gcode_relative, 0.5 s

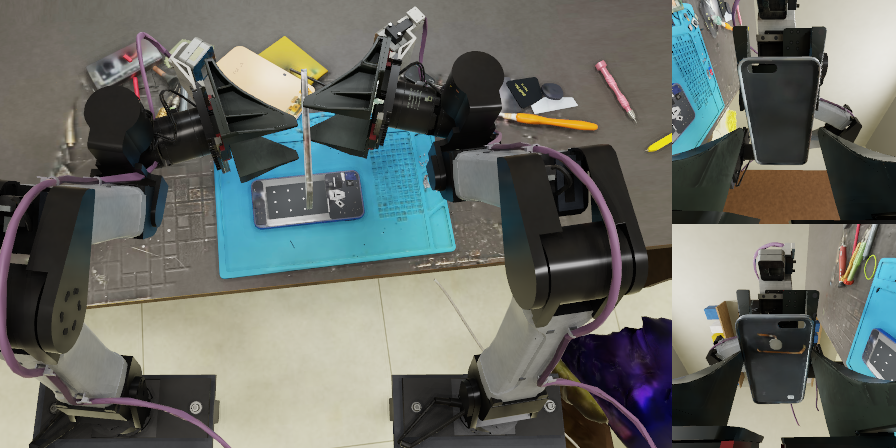R 339 -6 177, 20 98 0, -2 0 -100, 80. L 310 29 178, 31 -95 0, 2 0 100, 86. Camera -1 0 852, 29 -4 -96, 0 -100 5

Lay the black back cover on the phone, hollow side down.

T1 G91 G1 X0.0 Y0.0 Z0.0 A0.0 B0.0 C0.0 S68.1
T2 G91 G1 X3.2 Y-6.1 Z2.6 A0.0 B-0.7 C0.0 S87.0
